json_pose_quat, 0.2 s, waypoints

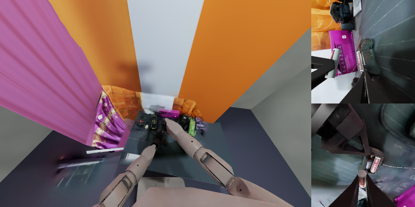R 546 -46 91, 1 -4 -100, 95 32 0, 12. L 540 -16 36, 79 -50 -35, -30 18 -94, 2. Base. Camera 159 61 994, 66 0 -75, 0 -100 0
{"right": {"position": [0.546, -0.046, 0.091], "rotation": [0.017, 0.581, 0.814, -0.014], "gripper": 0.012}, "left": {"position": [0.540, -0.016, 0.036], "rotation": [0.276, -0.398, 0.717, -0.501], "gripper": 0.002}, "base": [0.000, 0.000, 0.000]}

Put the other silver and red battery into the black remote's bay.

{"right": {"position": [0.553, -0.041, 0.067], "rotation": [0.001, 0.653, 0.758, -0.008], "gripper": 0.004}, "left": {"position": [0.535, -0.012, 0.026], "rotation": [0.269, -0.405, 0.725, -0.487]}}
